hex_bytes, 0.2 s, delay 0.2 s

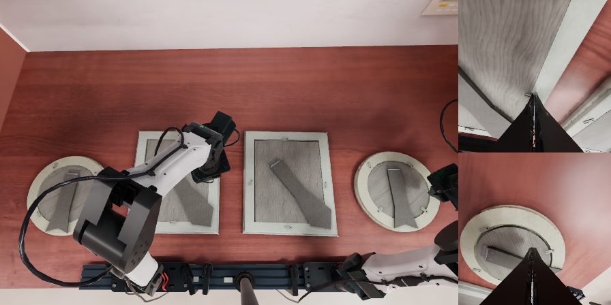R 546 733 149, 5 100 4, 41 1 -91, 0. L -64 761 212, -1 100 -2, 95 1 30, 0. Camera 795, -1 94 34, 100 2 0

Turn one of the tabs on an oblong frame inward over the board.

81A7228028137FB90AFFF81681779B7B583280EFFF
